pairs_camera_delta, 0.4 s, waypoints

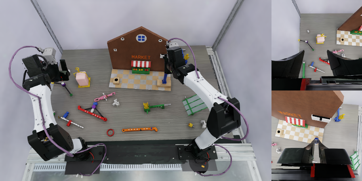R 181 -133 957, -7 -38 92, 99 -11 3, 12. L -395 -90 880, 2 -42 91, 100 -3 -3, 86. Camera 966, -2 -50 -87

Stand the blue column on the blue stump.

R: position x=+3 y=+0 z=+0 rotation rx=-0.5 ry=+5.0 rz=+9.2 grip=-7 | L: position x=+0 y=+0 z=+0 rotation rx=+0.0 ry=+0.0 rz=+0.0
